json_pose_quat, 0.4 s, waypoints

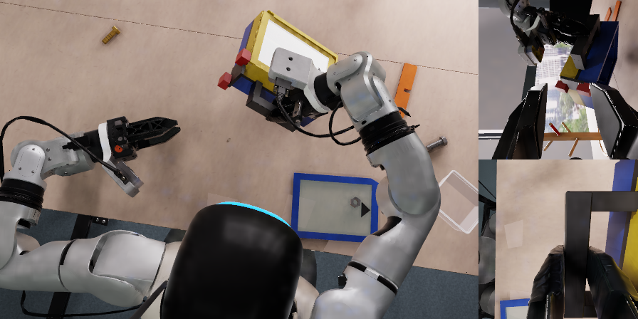R 287 23 129, -31 62 -72, 93 7 -35, 16. L 204 163 171, 53 -85 -1, -2 0 -100, 34. Camera 56 7 920, 17 6 -98, 30 -95 0
{"right": {"position": [0.287, 0.023, 0.129], "rotation": [0.361, -0.673, -0.636, -0.108], "gripper": 0.016}, "left": {"position": [0.204, 0.163, 0.171], "rotation": [0.188, -0.204, 0.682, -0.677], "gripper": 0.034}}

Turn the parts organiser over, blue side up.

{"right": {"position": [0.279, 0.053, 0.168], "rotation": [0.475, -0.700, -0.523, -0.102], "gripper": 0.000}, "left": {"rotation": [0.188, -0.203, 0.682, -0.677]}}
